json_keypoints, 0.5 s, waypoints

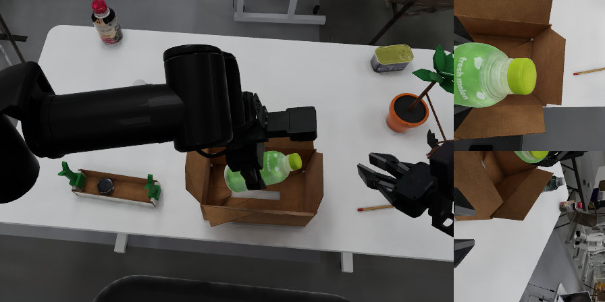R 438 -233 211, 55 67 -50, 77 -64 0, 28. L 400 -21 203, -7 -33 -94, -99 -8 10, 59. Camera 140 4 896, 39 6 -92, 15 -99 0
{"right": {"points": [371.8, -313.1, 270.6, 419.7, -217.7, 210.8, 456.3, -248.0, 210.6]}, "left": {"points": [408.4, 17.9, 316.4, 360.9, -24.7, 207.3, 439.6, -18.2, 199.4]}}

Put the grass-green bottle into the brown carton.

{"right": {"points": [371.7, -313.0, 270.5, 420.2, -218.0, 210.8, 455.7, -247.5, 210.6]}, "left": {"points": [420.8, 16.7, 190.1, 364.0, -21.5, 86.3, 426.9, -16.2, 70.3]}}
